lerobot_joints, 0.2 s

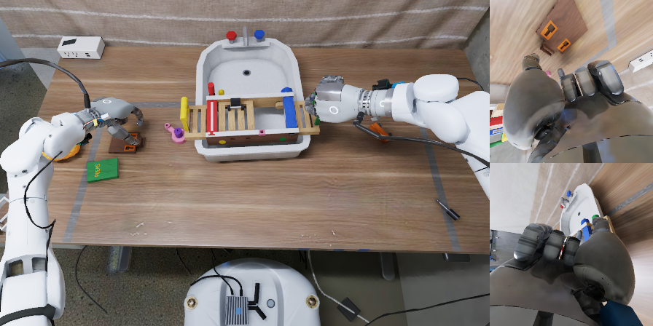R joints -9 -53 -41 -89 -126 40 -43, 682 -186 198, 89 3 -45, 4 -100 0, 34, tips -51 -140 234, -47 -182 234, -20 -142 134, 1 -143 131, 21 -149 123. L joints 23 30 1 -57 64 -39 -35, 667 334 58, 0 0 -100, 100 -3 0, 50, tips -71 136 220, -70 197 221, -32 149 122, -11 150 120, 9 156 112. Camera 158 9 845, 46 1 -89, -1 -100 -1
{"right_j1.pos": -8.7, "right_j2.pos": -53.5, "right_j3.pos": -41.3, "right_j4.pos": -88.9, "right_j5.pos": -126.3, "right_j6.pos": 39.9, "right_j7.pos": -42.6, "right_grip.pos": 35, "right_thumb_x.pos": -50.8, "right_thumb_y.pos": -140.0, "right_thumb_z.pos": 234.0, "right_index_x.pos": -47.4, "right_index_y.pos": -181.6, "right_index_z.pos": 234.0, "right_middle_x.pos": -19.9, "right_middle_y.pos": -142.2, "right_middle_z.pos": 134.3, "right_ring_x.pos": 1.1, "right_ring_y.pos": -143.1, "right_ring_z.pos": 130.9, "right_little_x.pos": 20.8, "right_little_y.pos": -148.5, "right_little_z.pos": 123.4, "left_j1.pos": 23.1, "left_j2.pos": 30.3, "left_j3.pos": 1.1, "left_j4.pos": -56.6, "left_j5.pos": 64.0, "left_j6.pos": -38.6, "left_j7.pos": -34.8, "left_grip.pos": 52, "left_thumb_x.pos": -70.6, "left_thumb_y.pos": 136.2, "left_thumb_z.pos": 220.4, "left_index_x.pos": -69.7, "left_index_y.pos": 197.1, "left_index_z.pos": 221.0, "left_middle_x.pos": -31.7, "left_middle_y.pos": 149.1, "left_middle_z.pos": 122.3, "left_ring_x.pos": -10.6, "left_ring_y.pos": 150.5, "left_ring_z.pos": 119.6, "left_little_x.pos": 9.0, "left_little_y.pos": 156.4, "left_little_z.pos": 112.4}

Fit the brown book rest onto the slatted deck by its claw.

{"right_j1.pos": -8.7, "right_j2.pos": -53.5, "right_j3.pos": -41.3, "right_j4.pos": -88.9, "right_j5.pos": -126.3, "right_j6.pos": 39.9, "right_j7.pos": -42.6, "right_grip.pos": 38, "right_thumb_x.pos": -50.4, "right_thumb_y.pos": -140.8, "right_thumb_z.pos": 233.8, "right_index_x.pos": -47.4, "right_index_y.pos": -181.5, "right_index_z.pos": 233.9, "right_middle_x.pos": -19.9, "right_middle_y.pos": -142.2, "right_middle_z.pos": 134.2, "right_ring_x.pos": 1.1, "right_ring_y.pos": -143.1, "right_ring_z.pos": 130.9, "right_little_x.pos": 20.8, "right_little_y.pos": -148.5, "right_little_z.pos": 123.4, "left_j1.pos": 22.7, "left_j2.pos": 30.2, "left_j3.pos": 1.5, "left_j4.pos": -55.2, "left_j5.pos": 64.9, "left_j6.pos": -38.8, "left_j7.pos": -33.2, "left_grip.pos": 55, "left_thumb_x.pos": -70.2, "left_thumb_y.pos": 137.1, "left_thumb_z.pos": 220.4, "left_index_x.pos": -69.6, "left_index_y.pos": 196.9, "left_index_z.pos": 221.0, "left_middle_x.pos": -31.7, "left_middle_y.pos": 149.1, "left_middle_z.pos": 122.3, "left_ring_x.pos": -10.6, "left_ring_y.pos": 150.5, "left_ring_z.pos": 119.6, "left_little_x.pos": 9.0, "left_little_y.pos": 156.4, "left_little_z.pos": 112.4}
